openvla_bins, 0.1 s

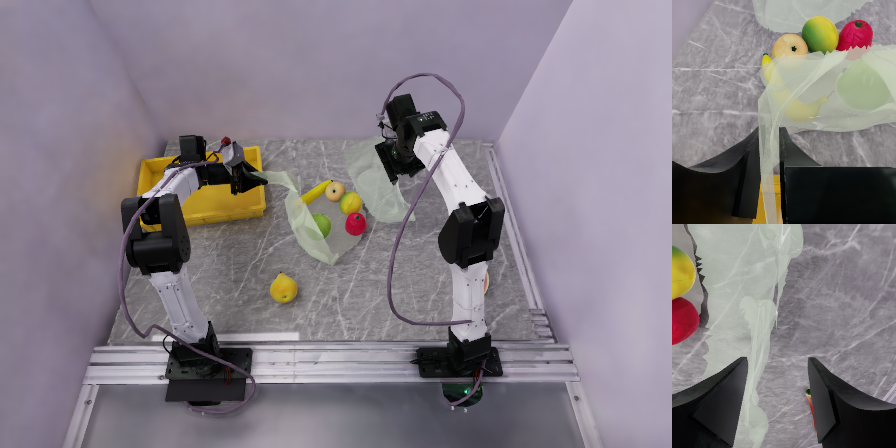R 178 -133 992, -3 13 99, 92 -39 8, 49. L -204 -127 1011, 95 -12 30, 25 86 -44, 12. Camera 952, 1 -52 -85

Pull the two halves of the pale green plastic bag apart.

131 127 128 128 127 128 143 127 128 128 128 128 128 24
